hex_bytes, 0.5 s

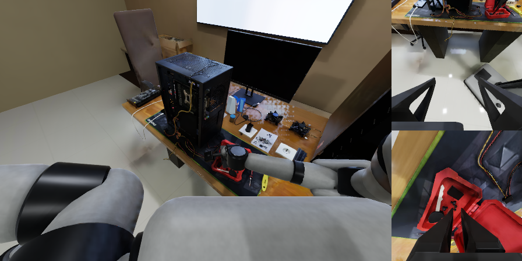R 155 601 360, 9 98 18, -2 -18 98, 16. L -336 546 139, 48 61 63, 79 0 -61, 89. Base. Camera 634, 0 72 70, 100 0 0

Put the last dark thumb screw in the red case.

4397885E78B2833A1DC29800800800800800800000800800803
